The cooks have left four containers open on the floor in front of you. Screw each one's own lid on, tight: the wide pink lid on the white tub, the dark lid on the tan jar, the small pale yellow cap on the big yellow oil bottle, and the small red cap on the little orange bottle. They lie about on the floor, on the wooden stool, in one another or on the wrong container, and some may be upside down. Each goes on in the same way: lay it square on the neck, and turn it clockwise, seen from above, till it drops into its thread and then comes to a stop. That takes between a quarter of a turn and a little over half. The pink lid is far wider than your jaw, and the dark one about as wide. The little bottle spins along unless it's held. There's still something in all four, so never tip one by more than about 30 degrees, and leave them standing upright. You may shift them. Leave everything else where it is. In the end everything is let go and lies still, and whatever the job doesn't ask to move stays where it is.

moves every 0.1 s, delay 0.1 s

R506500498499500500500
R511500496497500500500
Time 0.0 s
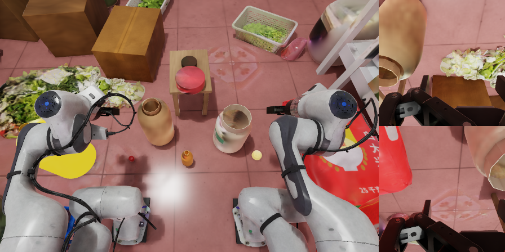C562 R591677360501588548400500503088e571633211 L409679361500589546400499502088e422634212

R522509490494499499500
R532517486491498499500
R529515489492498498500
R525523490491498498500
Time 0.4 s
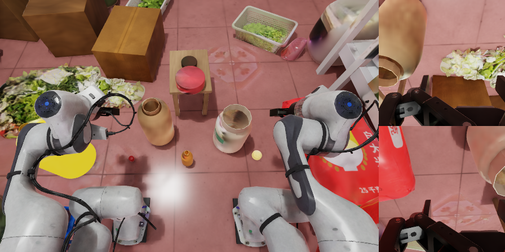C562 R596681357500590543400499502088e571632212 L409679361500589546400499502088e422634212

R520531490490498498500
R518537489490498498500
R515544488489498498500
R511548488490498498500
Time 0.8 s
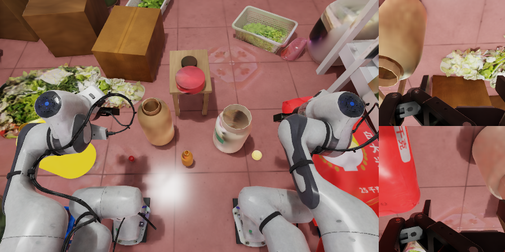C562 R600690354500594535400499501088e571629214 L409679361500589546400499502088e422634212

R509548490490498498500
R506549492491498497500
R504549493492498497500
R502549494492497497500
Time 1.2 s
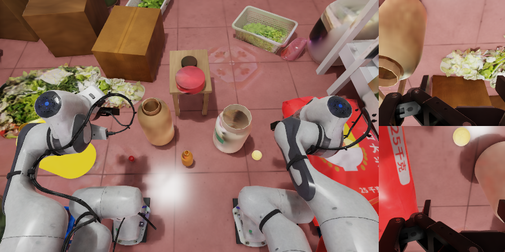C562 R601703351500597526400500500088e571626218 L409679361500589546400499502088e422634212

R500549494492497498500
R499549494491497498500
R498548495491497498500
R497548496491497498484
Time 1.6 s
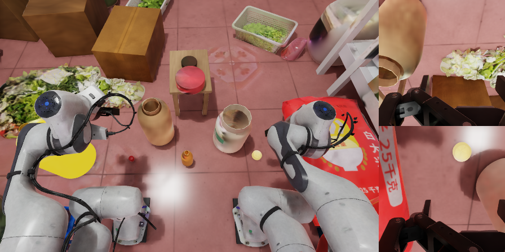C562 R599719348500599517400500498088e572620226 L409679361500589546400499502088e422634212

R494549497491497498484
R492548498491497498484
R489549498491497498500
R488549498490498498500
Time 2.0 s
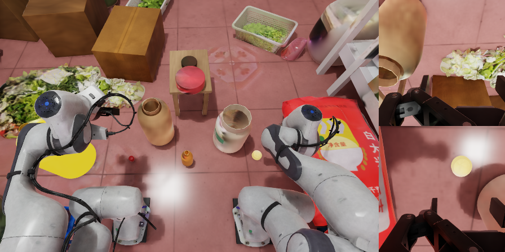C562 R597731346499600509400499496072e574615235 L409679361500589546400499502088e422634212

R488548498490498498500
R491535500493499498500
R492531501494499498500
R493527502495499498500
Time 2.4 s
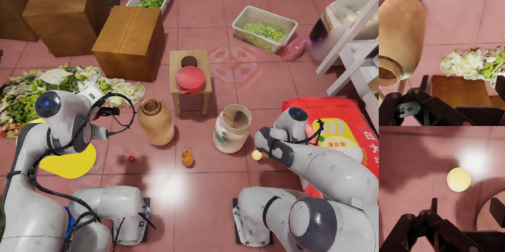C562 R593745344500600499400500494072e576609251 L409679361500589546400499502088e422634212

R493524503496500499500
R493522504496500499500
R493519504496500499500
R494515505497500499500
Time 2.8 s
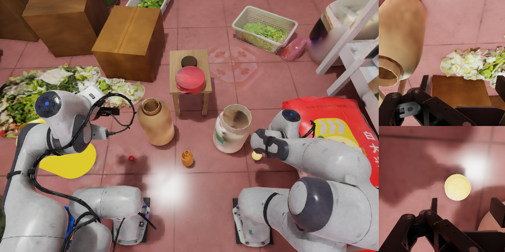C562 R592752343500600495400500492072e577607260 L409679361500589546400499502088e422634212

R495513506
R495511506498501499500
R495511506
R495511506498501500500
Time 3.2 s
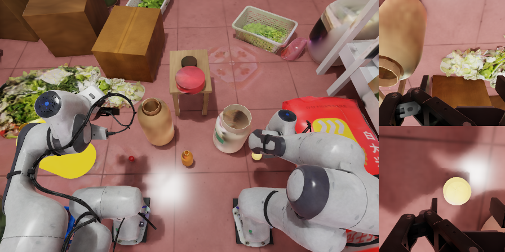C562 R591755343501600493400500492072e578607266 L409679361500589546400499502088e422634212

R494511506
R495508505
R495505506
R496503506
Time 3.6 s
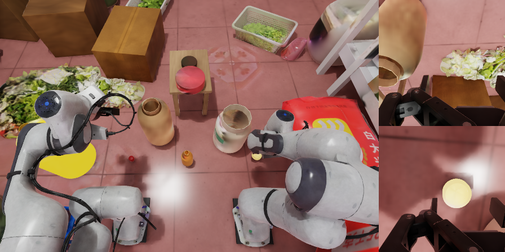C562 R591757343501600491400500491072e578607270 L409679361500589546400499502088e422634212

R496501506
R496501505
R496501505
R496501504
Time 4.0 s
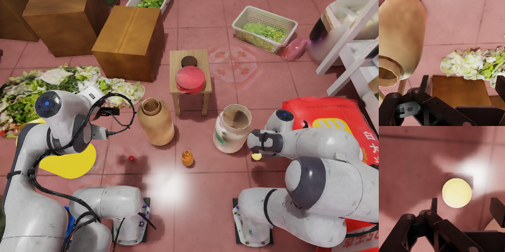C562 R591757344501600492400500492072e578607271 L409679361500589546400499502088e422634212

R497501503
R499501502
hold
hold
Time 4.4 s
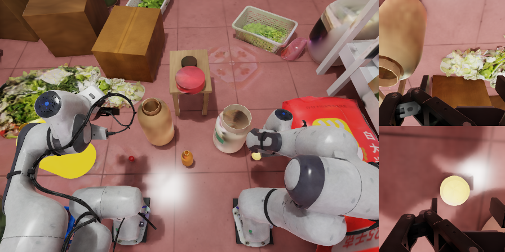C562 R590758345501600492400500493072e578607272 L409679361500589546400499502088e422634212

hold
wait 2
R501504499
R503508498
R504516497
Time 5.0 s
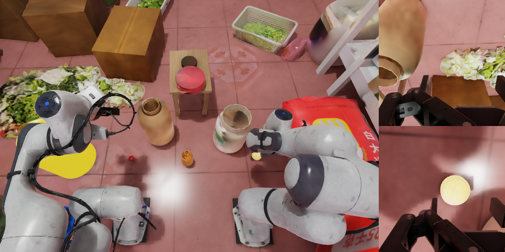C562 R590758345501600492400500493072e578607274 L409679361500589546400499502088e422634212

R505522496
R505527495
R504527494
R504525494
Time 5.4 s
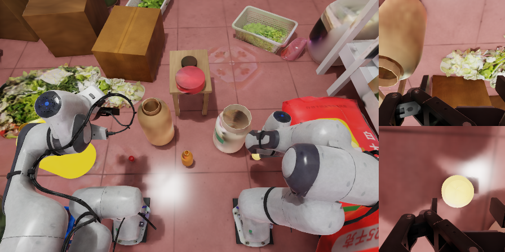C562 R590764345501600492400501494072e578607280 L409679361500589546400499502088e422634212

R503520495
R502515497
R502512498
R502510499
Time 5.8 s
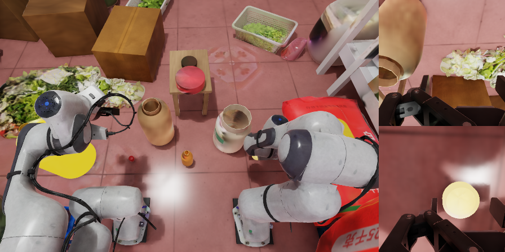C562 R590769344501600492400500495072e578609288 L409679361500589546400499502088e422634212

R503510500
R503510500
R503508499
R503505499
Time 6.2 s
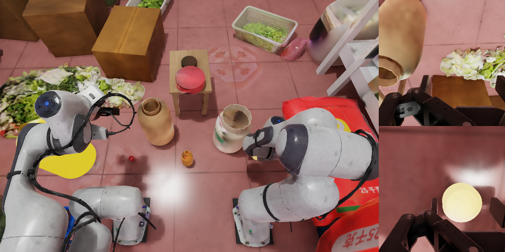C562 R591772344501600492400500495072e578610292 L409679361500589546400499502088e422634212

R502503499
R502501500
hold
hold
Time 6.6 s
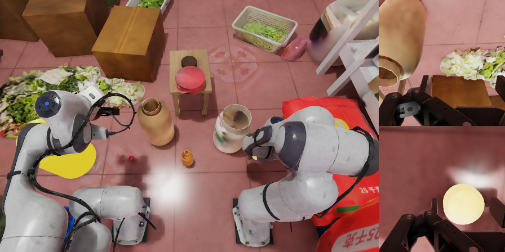C562 R591773344501600491400500494072e578610294 L409679361500589546400499502088e422634212

R502500499
R502500499500498500460
R501500499500499500460
R500500499500500500460
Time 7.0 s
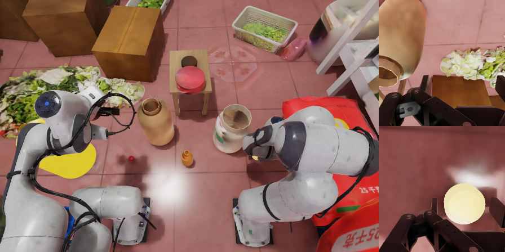C562 R591773344501600492400500493063e578610294 L409679361500589546400499502088e422634212

R500500499500500500460
R500500499500500500460
R500500499500500500460
R500500499500500500460
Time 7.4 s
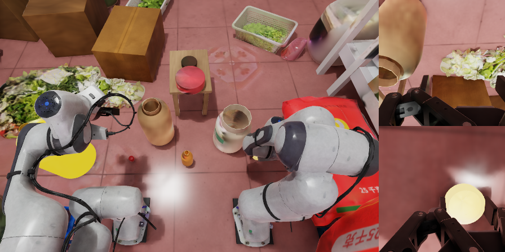C562 R591773344501600492400500492052e578610294 L409679361500589546400499502088e422634212

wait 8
R499492498 L503496499500499498500
R499485498499499501490 L506492499500498495500
R495471496498498505490 L515485497499495490500
R492456494497496508490 L524478494499493485500
R491455495498496508490 L523478494499494486500
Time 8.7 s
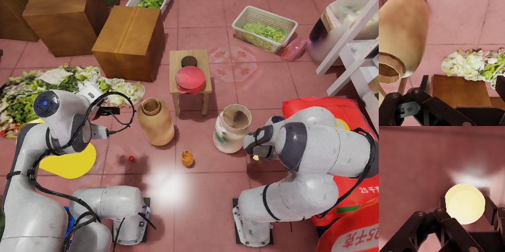C562 R591770344499599488400497490052e578609289 L412677361504589546400506498088e422634212

R486449493498495512490 L529477493498493485500
R481447489498494516490 L535477492498493483500
R481453488497494515490 L533480491498493484500
R480452488498493516490 L535479490498493483500
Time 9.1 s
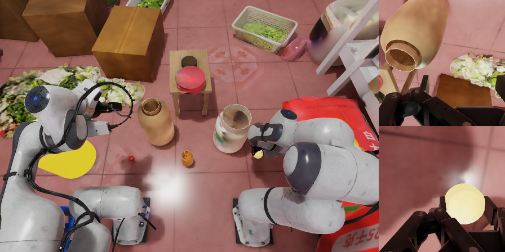C562 R588758342487598485402484485052e579607275 L419672359514588545403520490088e421634212

R478451488497493517490 L538478489497493482500
R480456489498493516490 L535480489498494484500
R479454490498493517490 L536479487497493483500
R478452489498493518490 L538478486496493482500
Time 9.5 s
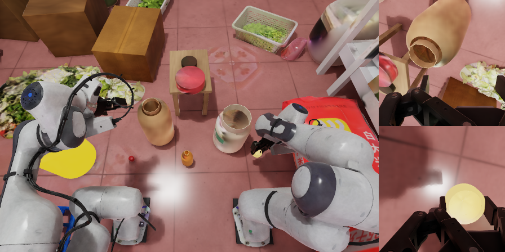C562 R582747340472594481408468478052e581607264 L427668358525587543408535482088e420634212

R480457490498494516490 L534480486497494484500
R480454490498494516490 L536479486496493484500
R479452490498493517490 L538478485495493482500
R481456491499494515490 L535480486495494484500
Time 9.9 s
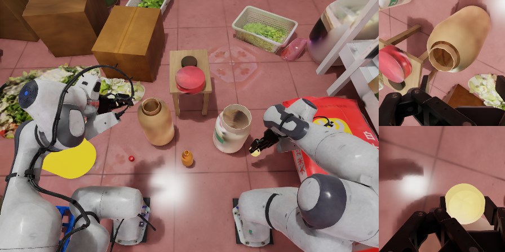C562 R577737338460588477415454474052e582608259 L435664356534584541415547474088e419634211

R481454491499494516490 L536479486495494484484
R479452491499494518490 L537478485494493483484
R481457491499495516490 L534480486495494485484
R481455492500495516490 L535479485494494484500
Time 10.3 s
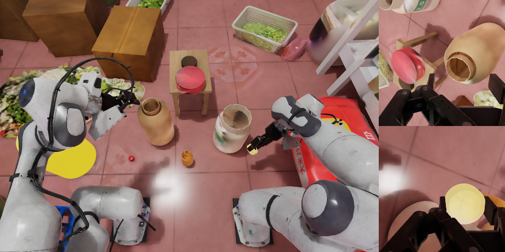C562 R570725336445579472428438468052e584609256 L446659353545580538427558464072e418635211

R480453491500495517490 L537478484493494483500
R482457491500495515490 L533480485493495484500
R481455492500495516490 L535480485492495484500
R479453492500495518490 L537479484492495483500
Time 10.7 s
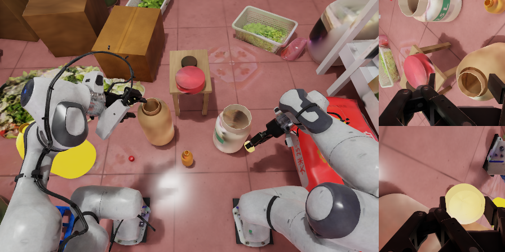C562 R564714336434569470441428464052e586609255 L455655351555576536439565455072e418635211

R481457492500495516490 L533480485492495485500
R481456493500495516490 L534480485492495485500
R479454494501495517490 L536479484490495484500
R482458494500496515490 L533480485491496485500
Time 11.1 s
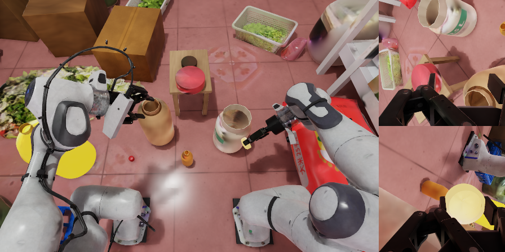C562 R558705336425558468455420461052e588610255 L463651349563570533451569447072e417635211

R481458495501496516490 L534480485490496485500
R479456496501496518490 L536479485490496484500
R482461496500496516490 L532481486491497486500
R480460497500496516490 L534482487489497486500
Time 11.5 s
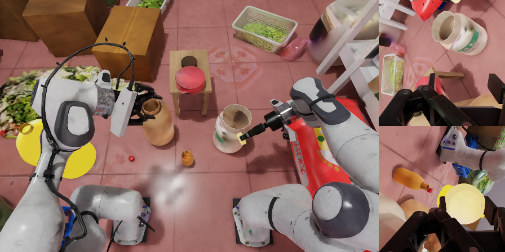C562 R550692337416542467474413457052e589610255 L474647346572563529465569437072e416635211

R478459499501496517490 L536482488488497485500
R481464500500496515490 L533484490489497486500
R480465501501496516490 L531488492490498487500
R478464503501496517490 L528491495490498488500
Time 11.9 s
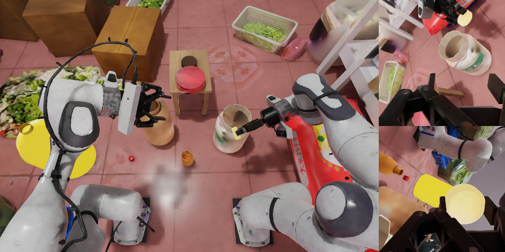C562 R542682338410528467490412454052e591610257 L483642343579556524476566429072e415635212

R480469503500497515490 L524494498492498490500
R478470504500497516490 L518497500494499493500
R475469506500497517490 L514498501496499495500
R478473504500497515490 L510498501497499496500
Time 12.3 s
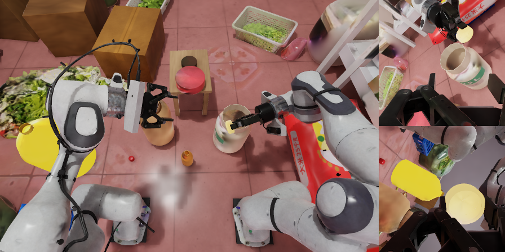C562 R534672341406512467506413451052e592610259 L487642342582552522481562424072e415634212

R476474505501497516490 L508497501498499496500
R473472505501497517490 L506497501498499497500
R476475504501498516490 L505497501498500497500
R473476502501498516490 L505497501
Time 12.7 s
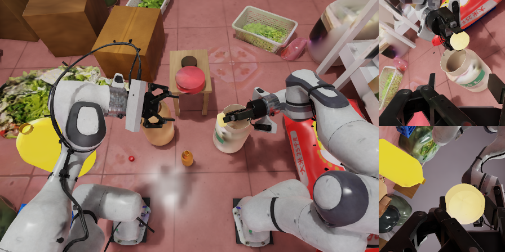C562 R525664345405496468521417448052e591609264 L488642342583551522482562423072e414634212

R470475501502499518490 L505497501
R474477499501499516490 L504498501
R470478495501499517490 L503498500
R469478492501499517490
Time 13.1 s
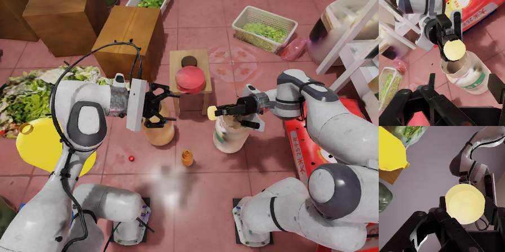C562 R516657348406481470533424445052e589608269 L489641342584550521483561423072e414633213

R471479490501499516490
R473481488501499514490
R478483488501499513490 L498499500
R482485488500499511490
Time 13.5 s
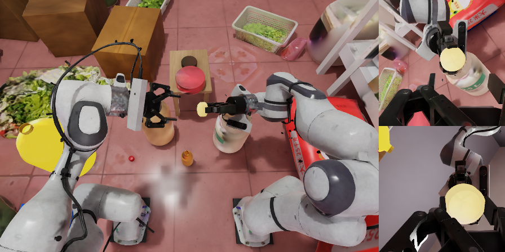C562 R507652348409468472542431441052e588608272 L490641342584550521483561422072e413633213

R486487488500499510490
R489488488500499508490
R492490488500498506490
R493490488499498506490
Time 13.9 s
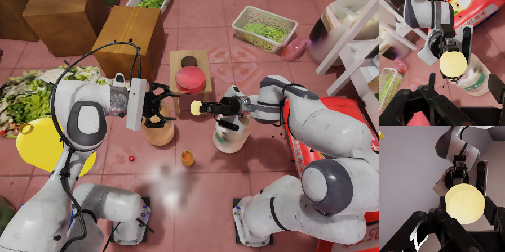C562 R503650348411462473546435440052e587608273 L489641342584550521484561422072e413633213

R494490488499498506490
R493491488499498506490
R493491487500497506490
R495492488500497505490
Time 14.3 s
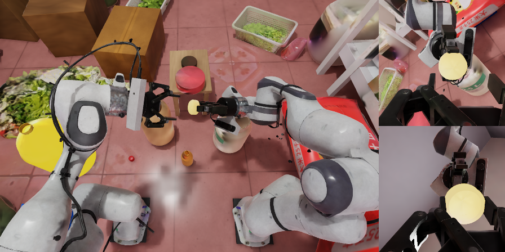C562 R500648347413458474548437439052e587608273 L489641342584550521484561422072e413633213

R497494489500497503490
R499495490499497502490
R500496490499497502490
R501496490499496502490
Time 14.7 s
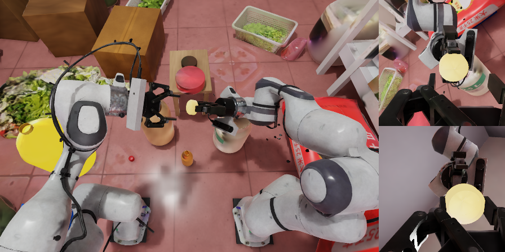C562 R499647347413457474549439438052e586608274 L489641342584550521484561422072e413633213

R501496490499496502490
R501497492499497501490
R501499495
R502499497
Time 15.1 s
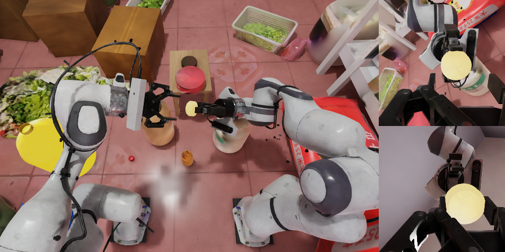C562 R499647345415456472552439440052e586608274 L489641342584550521483561422072e413633213

R503499499
R503499500
hold
hold
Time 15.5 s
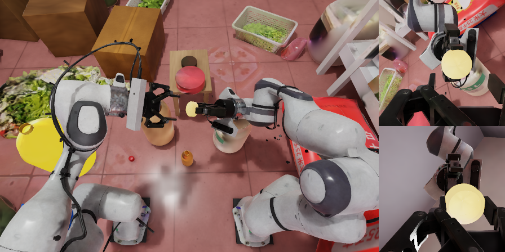C562 R499646345415455472552439440052e586608273 L489641342584550521483561422072e413633213

hold
hold
hold
L508503502
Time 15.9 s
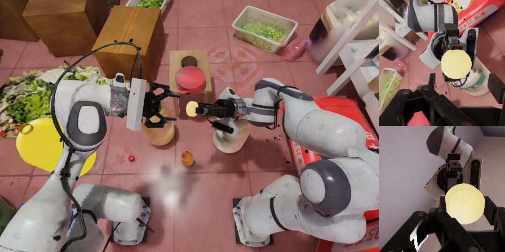C562 R499646345415455472552439440052e586608273 L489641342584550521483561423072e413633213

L517507504
L524511506
L527514509
L525515511
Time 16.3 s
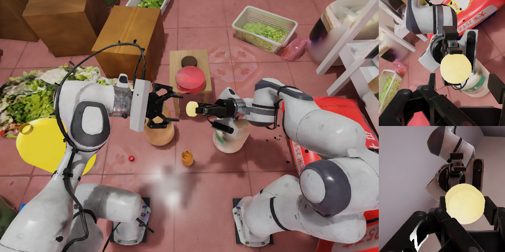C562 R499646345415455472552439440052e586608273 L494642342584550520482561423072e413633214

L520514511
L516511510
L514510509
L513509509
